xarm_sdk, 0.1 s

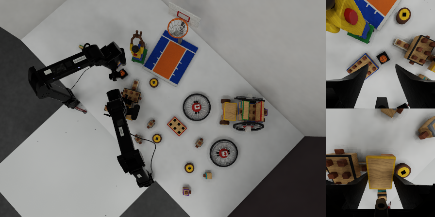R 172 45 48, -1 0 -100, -88 -47 1, 63. L 316 224 111, 20 -13 -97, -59 -81 -1, 69. Camera 244 -179 1233, 8 7 -99, 71 -70 0
right.set_servo_cartesian([171.9, 44.8, 47.9, 179.5, 0.3, -61.7])
right.set_gripper_position(612)
left.set_servo_cartesian([315.6, 223.6, 110.9, -179.4, -13.7, -36.1])
left.set_gripper_position(669)

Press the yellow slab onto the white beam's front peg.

right.set_servo_cartesian([174.6, 43.4, 49.5, 180.2, 1.1, -60.9])
right.set_gripper_position(211)
left.set_servo_cartesian([315.5, 223.9, 110.8, -179.4, -13.6, -36.1])
left.set_gripper_position(661)
